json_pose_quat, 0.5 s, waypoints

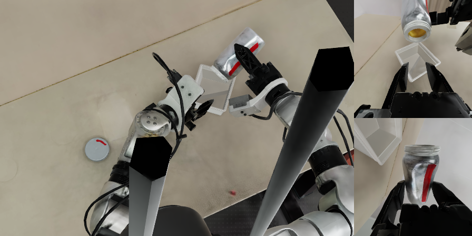R 389 -278 120, 97 20 -16, 7 39 92, 53. L 357 -185 56, 32 -81 -48, -93 -36 -1, 36. Camera -20 19 1078, 32 -12 -94, -36 -93 0
{"right": {"position": [0.389, -0.278, 0.120], "rotation": [0.496, 0.360, 0.669, 0.420], "gripper": 0.053}, "left": {"position": [0.357, -0.185, 0.056], "rotation": [0.282, 0.709, -0.489, 0.423], "gripper": 0.036}}

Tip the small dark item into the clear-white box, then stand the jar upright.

{"right": {"position": [0.387, -0.256, 0.125], "rotation": [0.575, 0.210, 0.732, 0.300], "gripper": 0.012}, "left": {"position": [0.357, -0.181, 0.049], "rotation": [0.280, 0.716, -0.487, 0.415]}}
